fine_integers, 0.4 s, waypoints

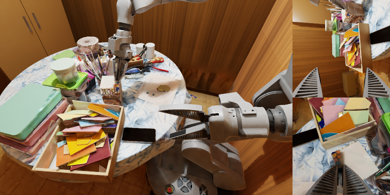R 656 -71 167, 10 40 -91, 97 -22 1, 11. L 367 255 289, 94 0 -33, -33 2 -94, 119. Camera 373 533 668, 15 -69 -70, -98 -21 0
65574,-7121,16685,-22201,-17728,-4933,1124,36662,25485,28919,-14377,14656,-10232,11850

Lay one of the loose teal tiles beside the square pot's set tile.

65540,-7010,16943,-22216,-17618,-4946,559,36662,25485,28919,-14377,14655,-10232,11850
